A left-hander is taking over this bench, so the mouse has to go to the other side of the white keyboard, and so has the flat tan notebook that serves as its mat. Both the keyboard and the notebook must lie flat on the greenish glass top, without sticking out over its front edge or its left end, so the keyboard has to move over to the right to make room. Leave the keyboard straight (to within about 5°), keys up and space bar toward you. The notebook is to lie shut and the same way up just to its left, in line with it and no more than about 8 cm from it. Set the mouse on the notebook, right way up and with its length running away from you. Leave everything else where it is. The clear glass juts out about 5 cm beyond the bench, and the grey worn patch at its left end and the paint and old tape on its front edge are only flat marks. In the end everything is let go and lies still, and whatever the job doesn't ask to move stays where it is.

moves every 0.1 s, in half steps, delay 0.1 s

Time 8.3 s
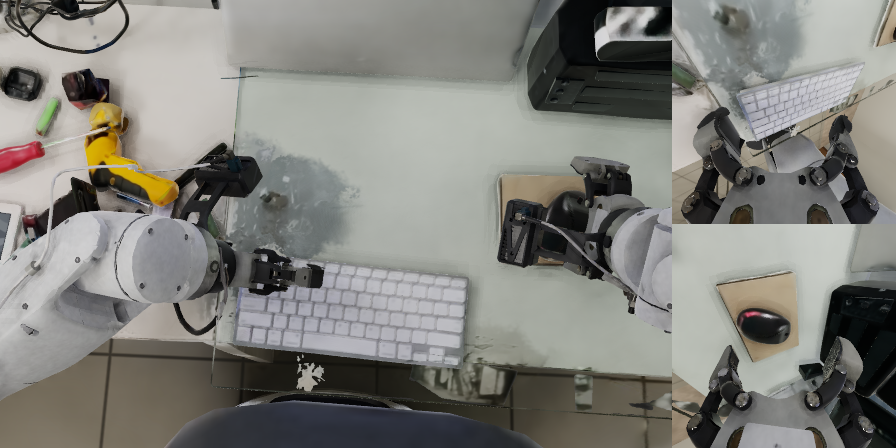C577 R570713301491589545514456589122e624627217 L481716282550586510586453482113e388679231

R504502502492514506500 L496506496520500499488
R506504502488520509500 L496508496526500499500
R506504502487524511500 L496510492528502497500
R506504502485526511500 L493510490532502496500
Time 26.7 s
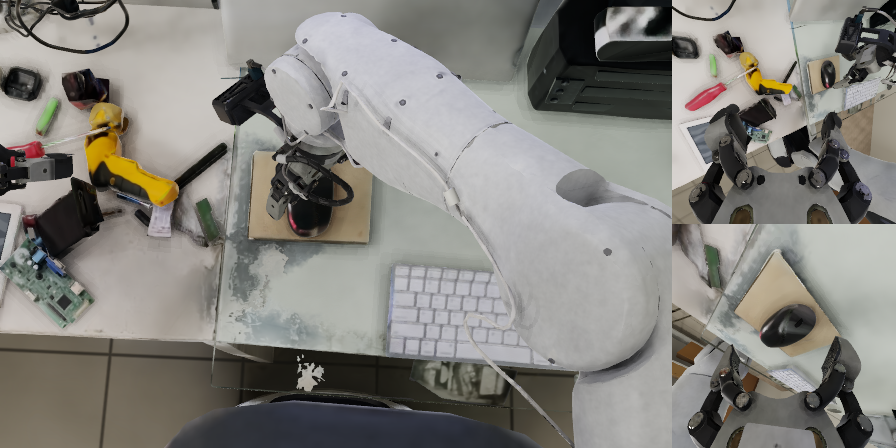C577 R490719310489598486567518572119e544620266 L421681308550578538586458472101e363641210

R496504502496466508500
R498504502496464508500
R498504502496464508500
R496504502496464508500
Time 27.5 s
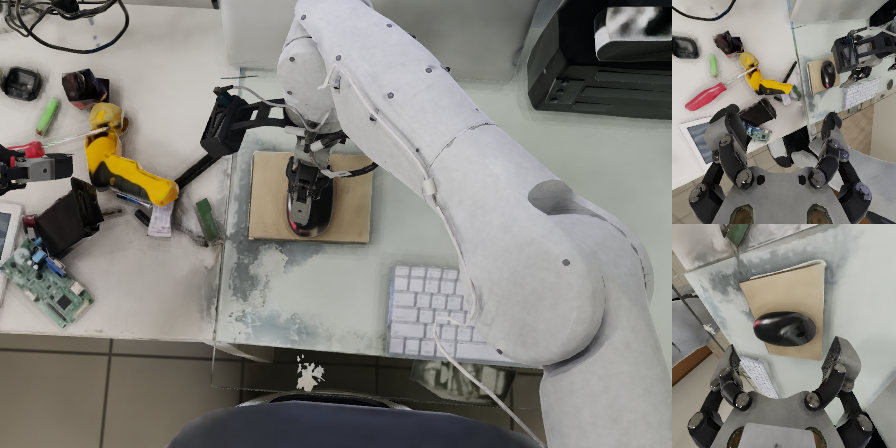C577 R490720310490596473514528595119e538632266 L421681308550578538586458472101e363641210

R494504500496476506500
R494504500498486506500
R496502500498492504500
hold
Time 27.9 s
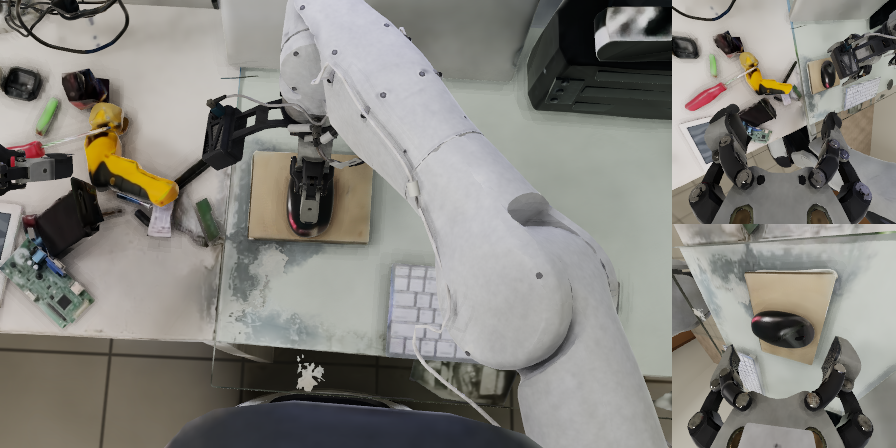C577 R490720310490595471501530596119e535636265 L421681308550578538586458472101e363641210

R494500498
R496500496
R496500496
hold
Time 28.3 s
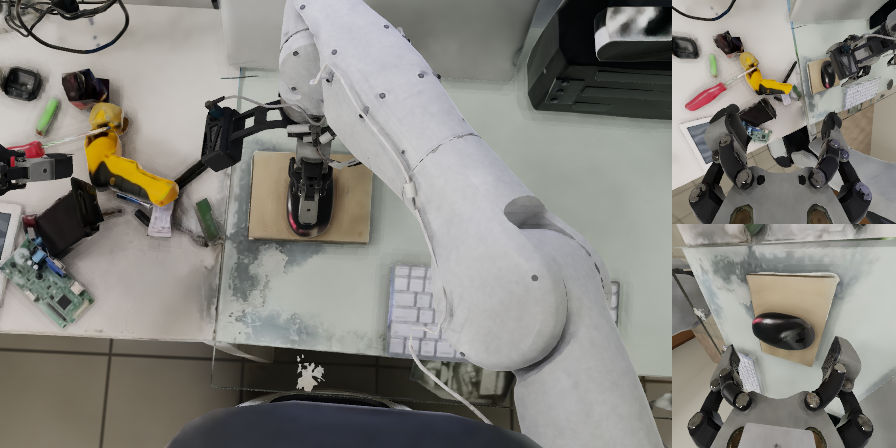C577 R489720310490595470500530595119e535637265 L421681308550578538586458472101e363641210

R502498504
hold
hold
R498500496
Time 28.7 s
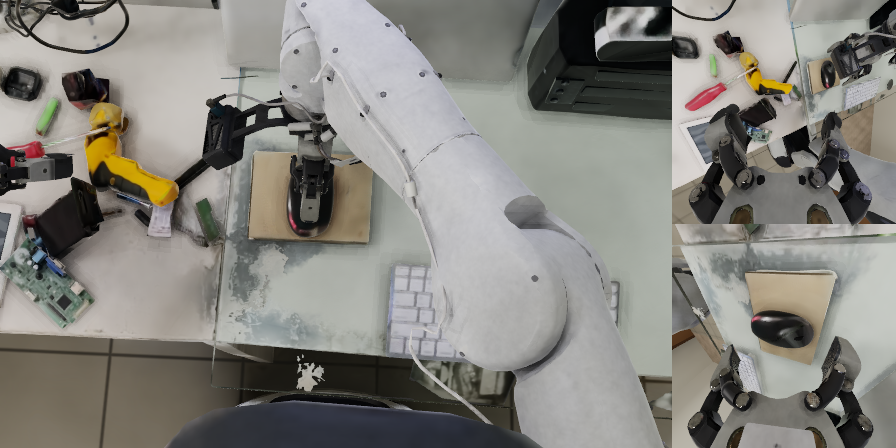C577 R489720310490595470500530595119e535637265 L421681308550578538586458472101e363641210

hold
hold
R502500504
hold
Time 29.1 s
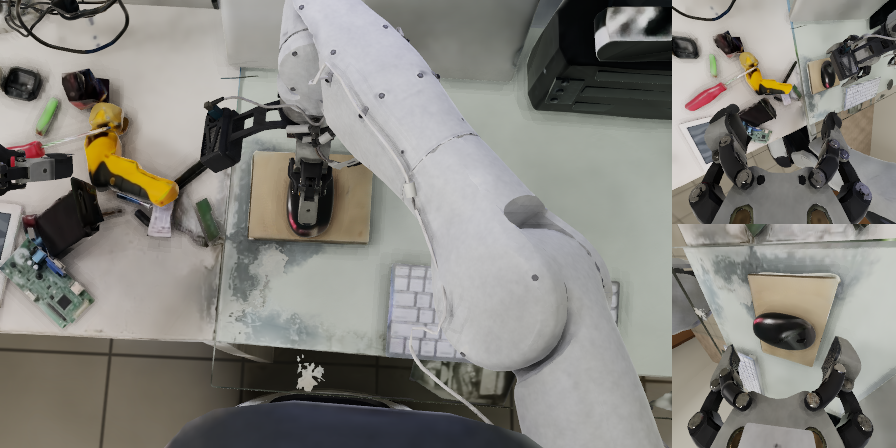C577 R489720310490595470500530595119e535637265 L421681308550578538586458472101e363641210

hold
R498502496
hold
hold
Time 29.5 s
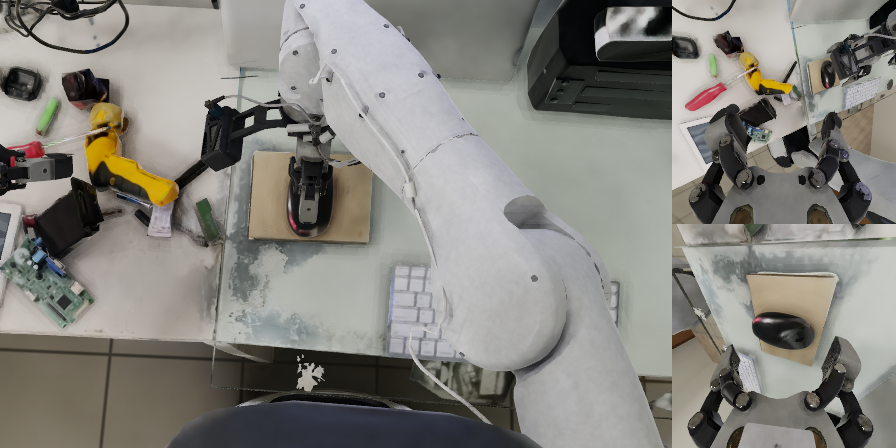C577 R489720310490595470500530595119e534638265 L421681308550578538586458472101e363641210

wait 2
R498516498
R496530496
R496536494
R498532496
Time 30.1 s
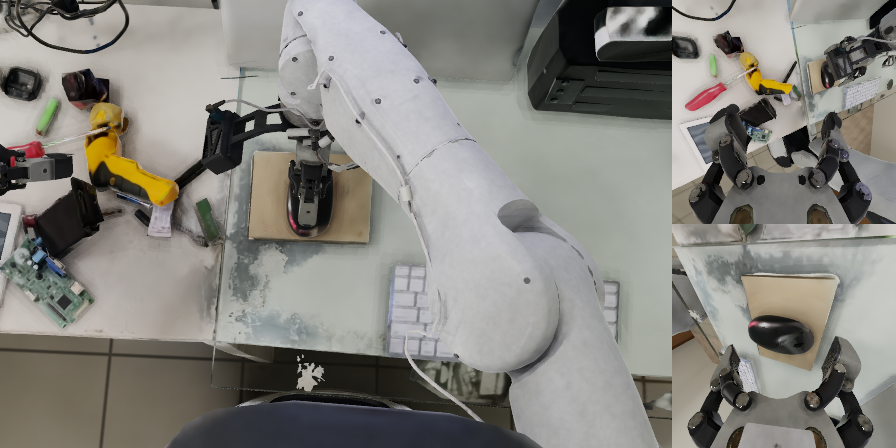C577 R489725310491595471500529596119e534639265 L421681308550578538586458472101e363641210

R493518484
R493506474
R500494470494500498500
R504490464490498499500
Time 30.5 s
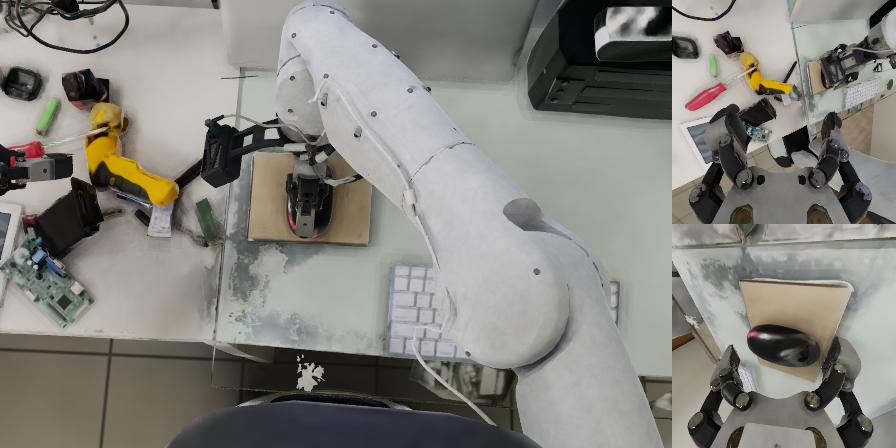C577 R488727306490594469501531595119e536639266 L421681308550578538586458472101e363641210

R499490450486498501500e516470505
R497490438484500503500
R501494436492500500500
R500496432
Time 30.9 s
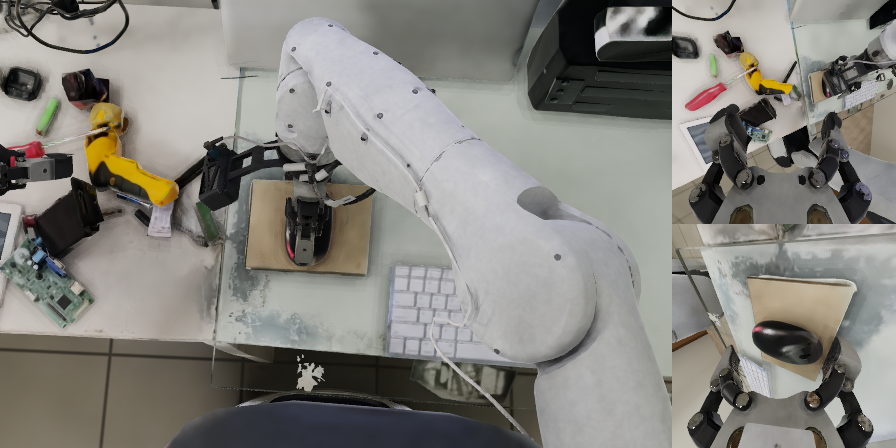C577 R487726294489591461501539592119e540632267 L421681308550578538586458472101e363641210

R500496430
R500498430
R498498432500500498500
R498496432
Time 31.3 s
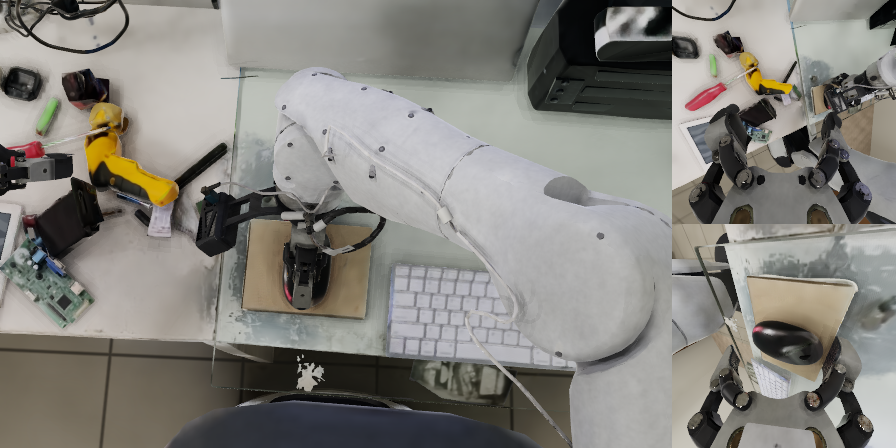C577 R487726282489592461502539592120e545624267 L421681308550578538586458472101e363641210

R497496444e522480499
R498496454e518486499
R497480480
R500462504
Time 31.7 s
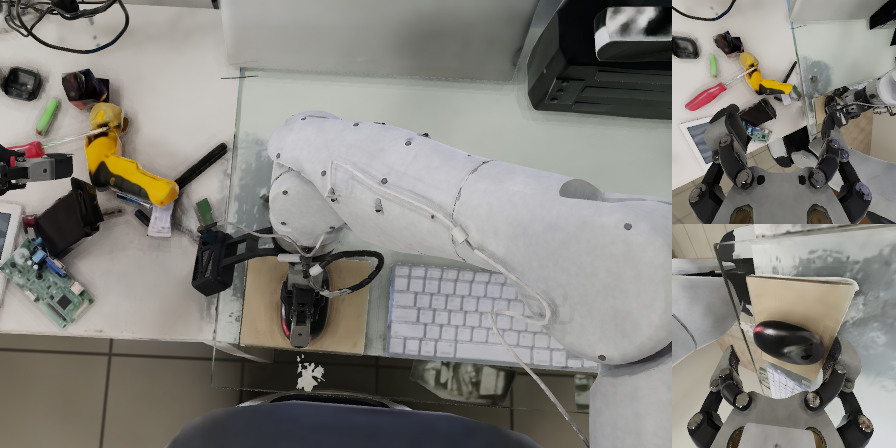C577 R487725272490591461502540592120e548619266 L421681308550578538586458472101e363641210

R501434518502502502500
R501412520
R520410531508512502500
R538420542514520499500
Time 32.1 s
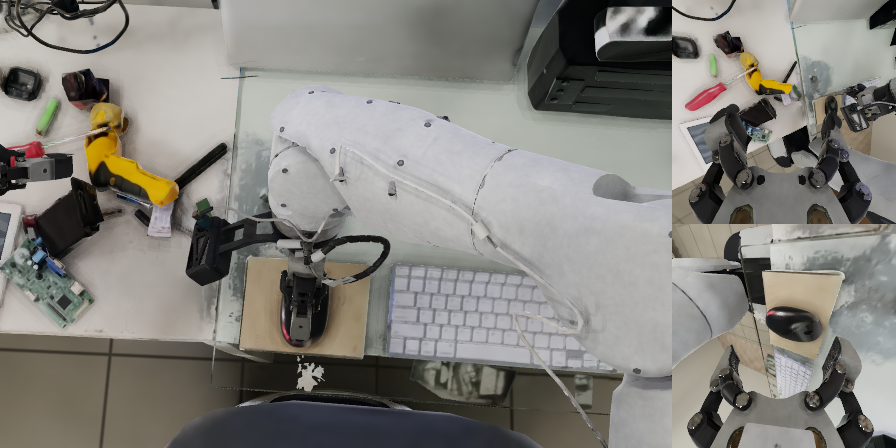C577 R488712275489592462504539592120e552612264 L421681308550578538586458472101e363641210

R553426547516522497500
R555430547516522497500
R546444538512518499500
R536458528510514499500
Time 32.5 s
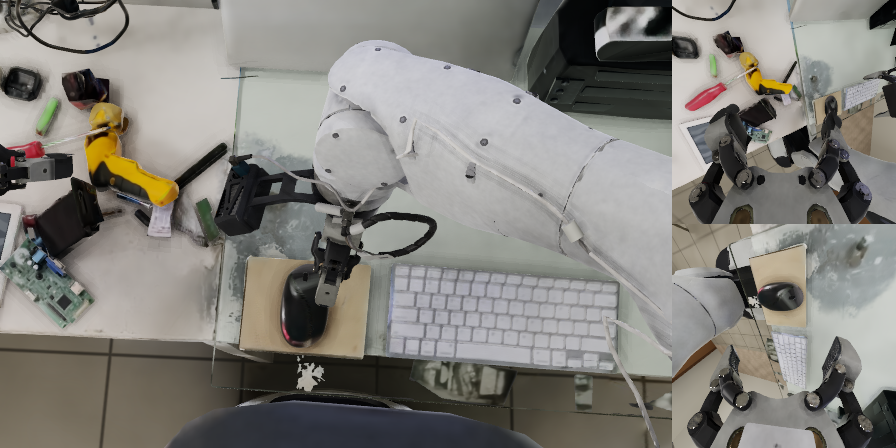C577 R499697285485595474520528594120e562600259 L421681308550578538586458472101e363641210

R519478513506508500500
R506492504
hold
hold
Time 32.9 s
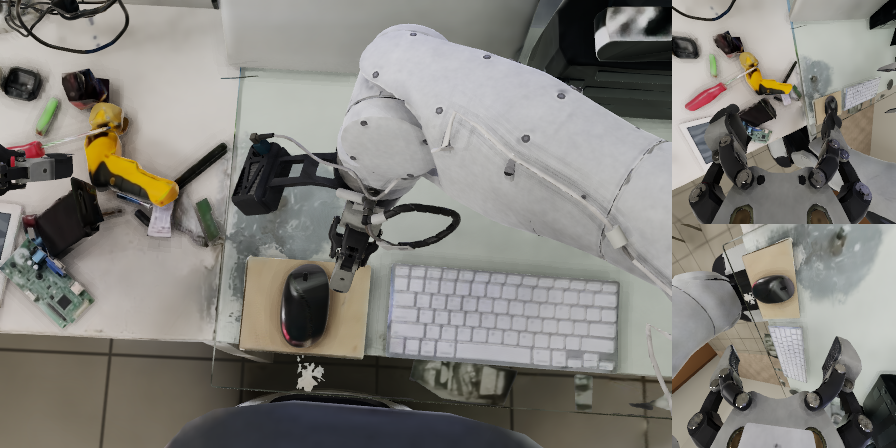C577 R501694287484596477523526594120e565597257 L421681308550578538586458472101e363641210

hold
hold
hold
hold
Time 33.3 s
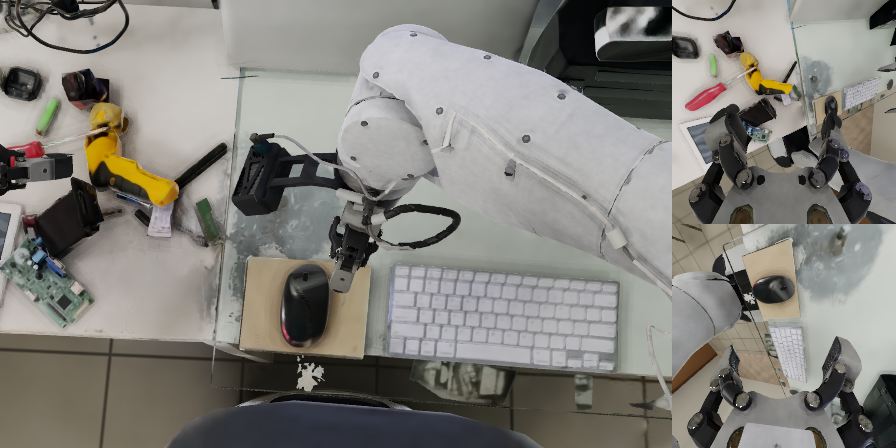C577 R501694287484596477523526594120e565597256 L421681308550578538586458472101e363641210

hold
hold
hold
hold
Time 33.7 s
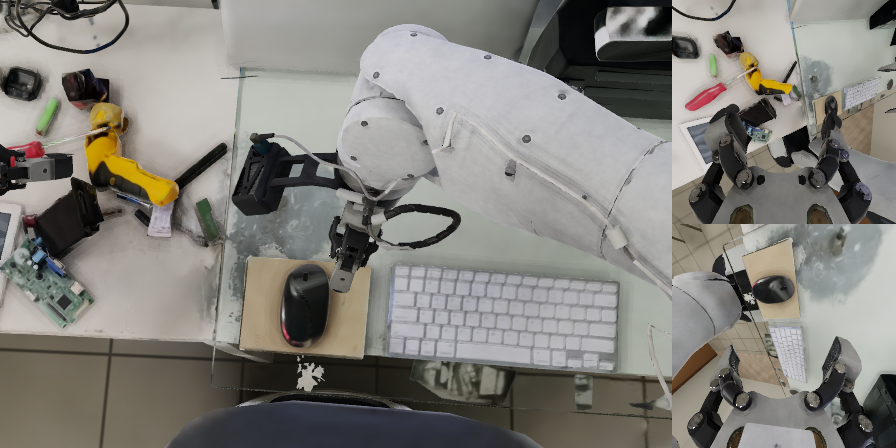C577 R501694287484596477523526594120e566597256 L421681308550578538586458472101e363641210

hold
hold
hold
hold
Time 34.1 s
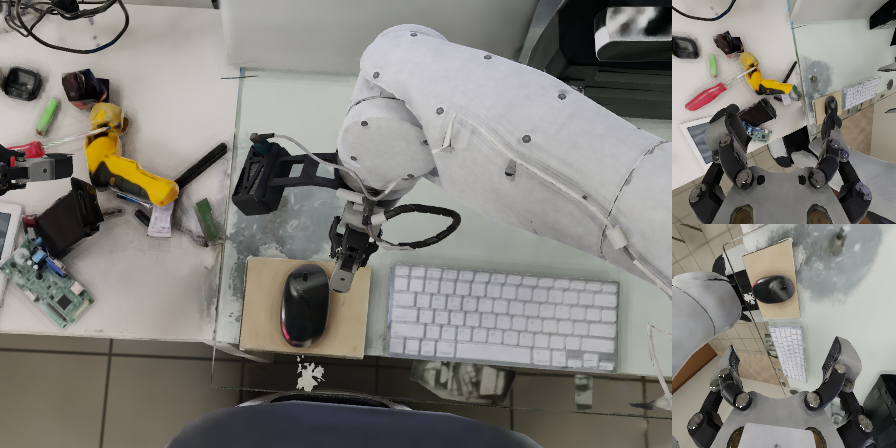C577 R501694287484596477523526594120e566597256 L421681308550578538586458472101e363641210

done
